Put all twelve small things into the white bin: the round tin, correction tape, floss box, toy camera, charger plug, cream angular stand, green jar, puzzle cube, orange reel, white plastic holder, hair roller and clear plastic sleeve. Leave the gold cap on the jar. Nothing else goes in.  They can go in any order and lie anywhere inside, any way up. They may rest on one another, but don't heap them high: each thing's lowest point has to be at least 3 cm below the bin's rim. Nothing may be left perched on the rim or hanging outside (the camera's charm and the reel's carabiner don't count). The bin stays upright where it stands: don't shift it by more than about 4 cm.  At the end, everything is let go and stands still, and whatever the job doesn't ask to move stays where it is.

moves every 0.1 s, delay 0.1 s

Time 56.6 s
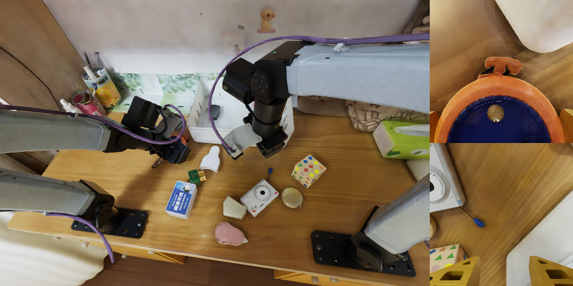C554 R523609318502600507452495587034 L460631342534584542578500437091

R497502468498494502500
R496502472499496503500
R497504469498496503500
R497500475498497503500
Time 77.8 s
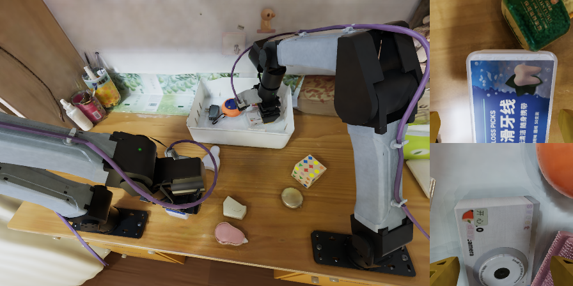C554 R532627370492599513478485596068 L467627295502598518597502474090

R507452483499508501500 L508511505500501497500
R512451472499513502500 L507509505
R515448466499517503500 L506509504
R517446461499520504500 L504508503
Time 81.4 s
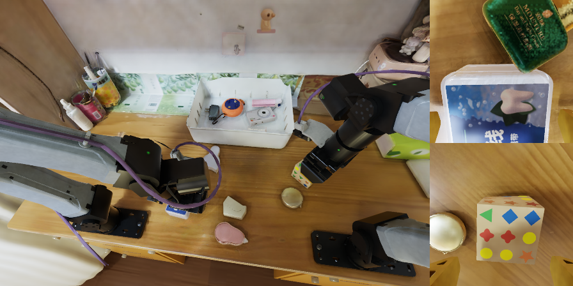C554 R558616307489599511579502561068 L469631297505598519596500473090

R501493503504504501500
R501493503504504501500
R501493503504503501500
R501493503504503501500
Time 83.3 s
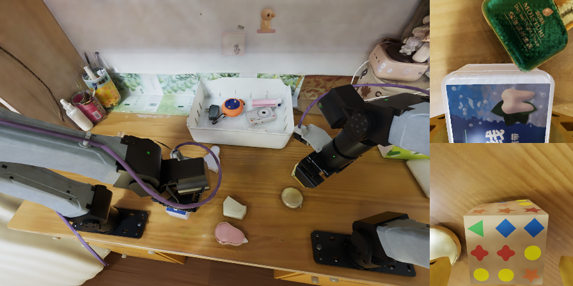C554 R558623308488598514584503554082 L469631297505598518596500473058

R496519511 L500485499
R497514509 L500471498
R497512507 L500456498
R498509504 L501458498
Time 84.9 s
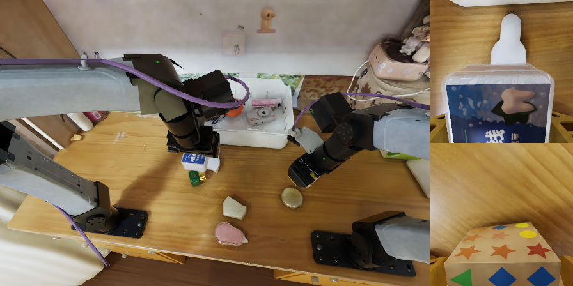C554 R556628312487598517584502553082 L484603318506598520598498479058

R501504499 L513488524499502502490
R501504499 L519488533499500502490
R501504499 L515490525
R501504499 L514492523
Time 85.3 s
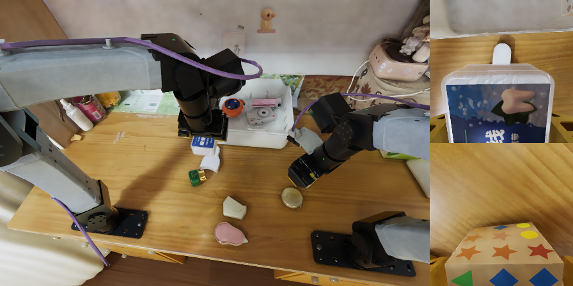C554 R556628311487598517584502554082 L490601328505598520598499480058

R501504499 L515492525
R502503499 L521492534499500500490
R502502499 L515494526
L514495524
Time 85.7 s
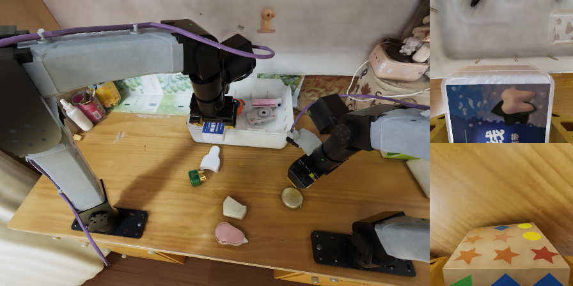C554 R556629311488598516584502554082 L495601336504598520598499481058

L516494525
L523493533499500500490
L515495525
L512502523
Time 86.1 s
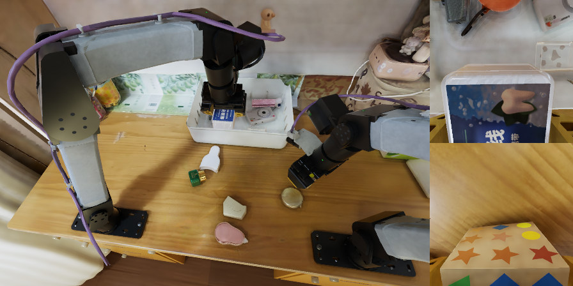C554 R556629311488598516584501554083 L502601346505598520598499482058

L512506522
L518508529499500501490
L513521523
L506531513
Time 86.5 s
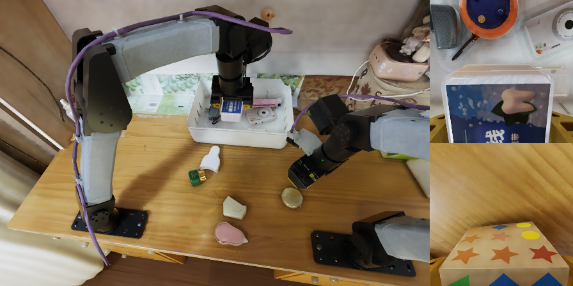C554 R556629311489598516584501554083 L508604356504598520599499483058

L503532506
L505534505
L507533506
L507530506
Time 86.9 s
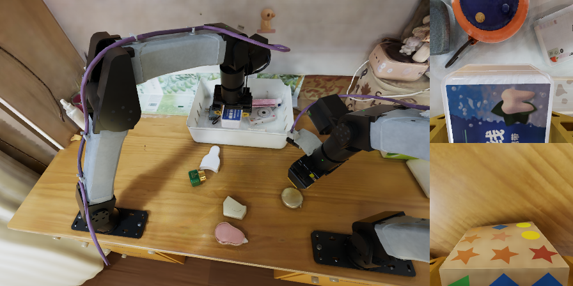C554 R556629311489598516584501554083 L507614357501598517599502483058

L508521506
L508517506
L507514506
L504515504
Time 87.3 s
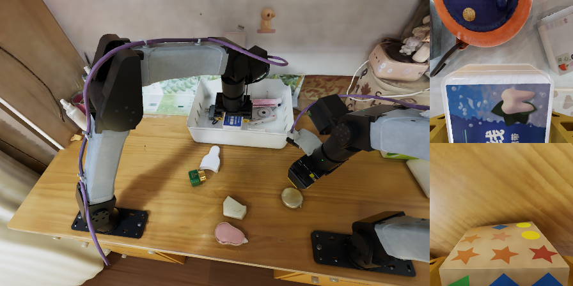C554 R556629311489598516584501554083 L508620357502598518599501483058

L503515503
L503514503
L503514503
L503514503
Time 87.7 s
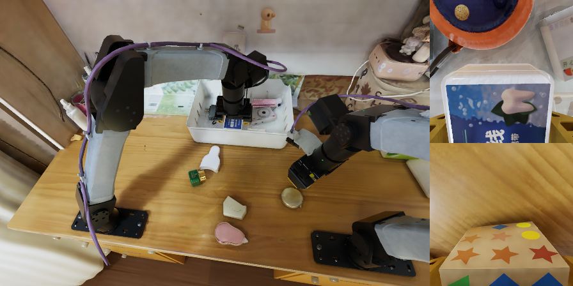C554 R556629311489598516584501554083 L508624357502598519599501483058

L502513502
L503510503
L503507502
L502505502
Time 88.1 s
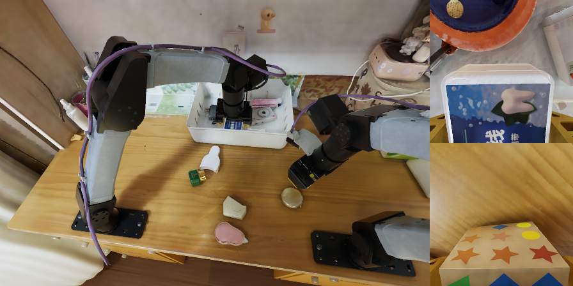C554 R556629311489598516584501554083 L508626357502598519599501483058

L502504502
L502504502
L501504502
L501504502
L501504502
L502504502
L502504501
L501504501
L501503501
L501503501
L501503501
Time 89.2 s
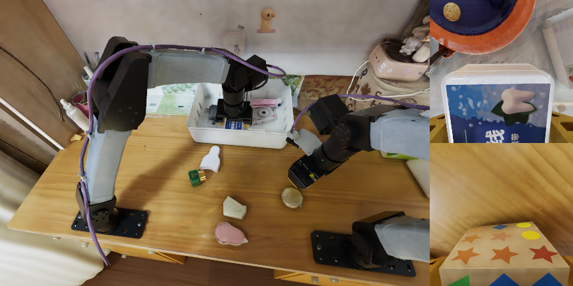C554 R556630311489598516584501554083 L509627358503598519599500483058

L501503501
L501503501
L501503500
L501502500
L501502500
L501502500
L501502500
L501502500
L501502500
L501502500
L501502500
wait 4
R500500500500501500460 L500499500500500500514
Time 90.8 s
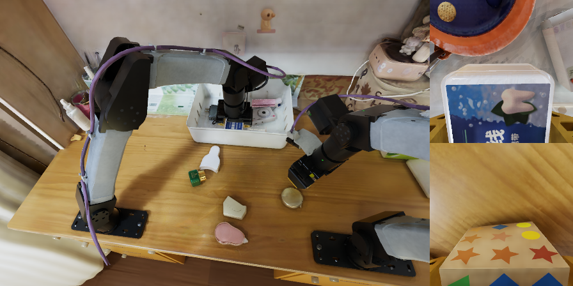C554 R556630311489598516584501554083 L509627358503598519599500483058

R500500500500501500460 L500500500500500500513
R500500500500500500460 L500500500500500500512
R500500500500501500460
R500500500500501500460
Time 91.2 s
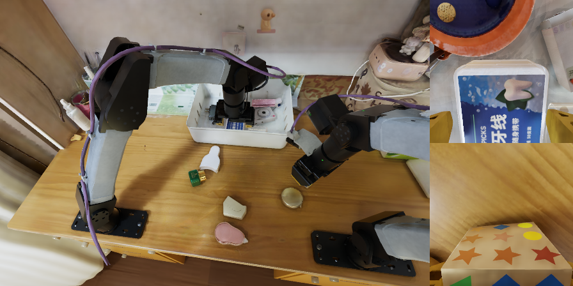C554 R556630311489598516584501554056 L509627358503598519599500483070

R500500500500501500460
L499491500
L499483500
R501493500 L494470497499502501500
R501487499 L490456495499504501500
R501484499 L487455493499504501500
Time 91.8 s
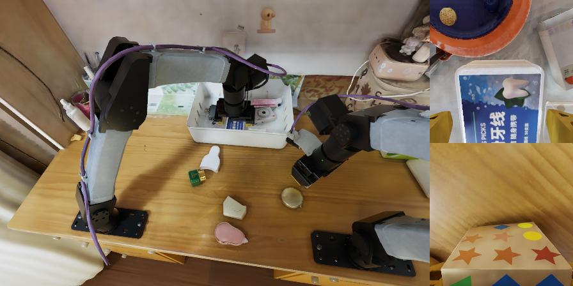C554 R556630311489598516584501555056 L509626358503598518598500482070

R500467504 L476442486499509502500
R497452510502502501490 L467429480499514501500
R497457511 L472436483500512500500
R496460511501503501490 L470448480499512501500
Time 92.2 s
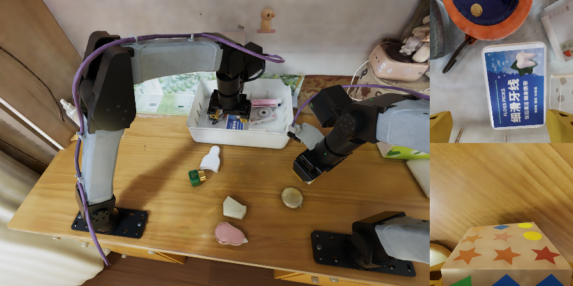C554 R556622313488598517584501555056 L504614356503599517596502474070

R496463508498504500490 L468466476497513504500
R494457513497505500490 L463475471495516506500
R495465511498504499490 L468478476496513505500
R494471515497505499490 L470477476497514503500
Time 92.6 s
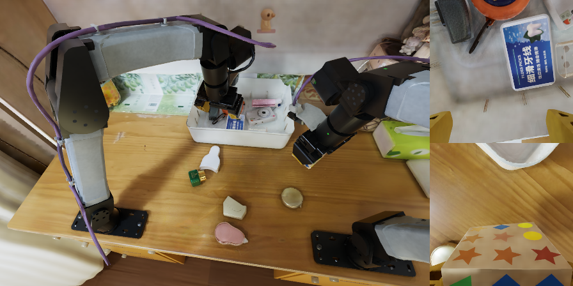C554 R554612317488597519585500553056 L498606352502599516593504463070

R492474516496506499490 L471480475498515502500
R489470525496507499490 L468483470497517503500
R492476520498506500490 L476484477498512502500
R491485523499507500490 L479485479498513501500
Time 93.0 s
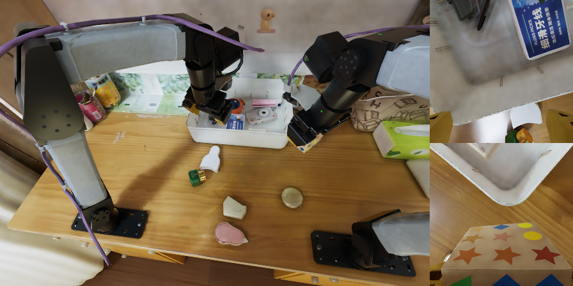C554 R551603324489598518586501551056 L490604346501599513587506450070

R490494525497508499490 L479488477498514501500
R485496536497509499490 L476490472497516502500
R487496532499508500490 L481488477498513501500
R487494533501509500490 L484487477498513500500
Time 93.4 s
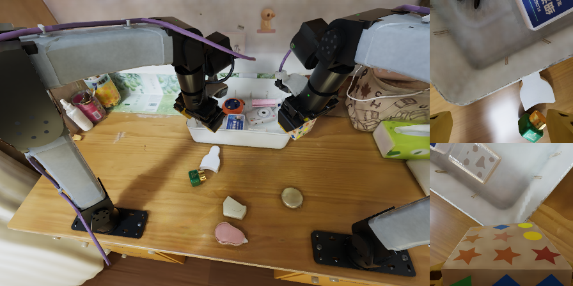C554 R547601334490598516589501545056 L484603340500599510578507438070

R485493536502509500490 L484490474498515501500
R482493544502510500490 L482493469497517501500
R486496534501508500490 L486492474497514501500
R488499532500508500490 L490494473497515500500
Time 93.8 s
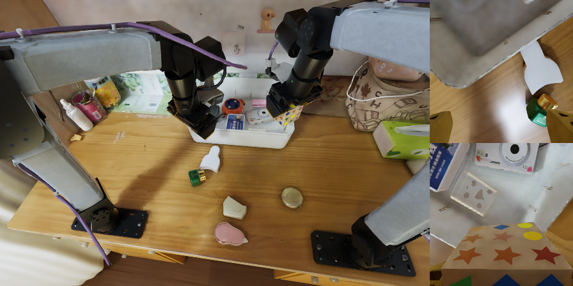C554 R542601345491598518592501539056 L480604336499600508570507429070

R487499534500509500490 L491498471497516500500
R483499542500509500490 L489502466497518501500
R487501532500508500490 L493498473498514499500
R490510526499508499490 L497500475499515498500
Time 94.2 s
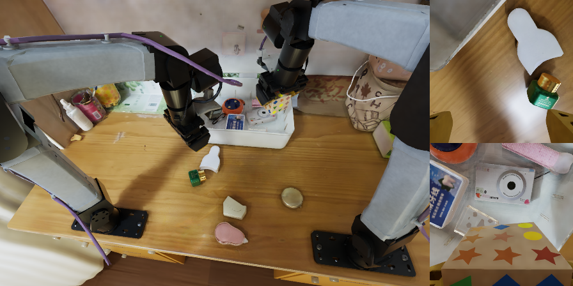C554 R538601355492598519594501534056 L477606329497600505561506421070

R491518523498508499490 L499503475499516497500
R489523529499508499490 L499507471498517498500
R490528528499507499490 L502507471498518497500
R492527524500506500490 L504506474498516496500
